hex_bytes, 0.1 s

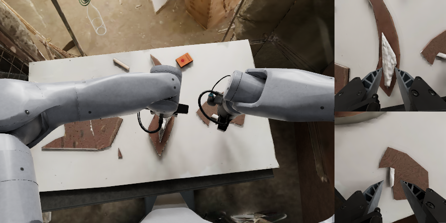R 187 807 184, -2 100 -2, 37 2 93, 41. L -9 784 183, -2 100 1, 99 2 -12, 31. Camera 847, 0 97 24, 100 0 0

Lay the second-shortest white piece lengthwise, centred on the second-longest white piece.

80080080080080080078D8027FF7F3800800800940
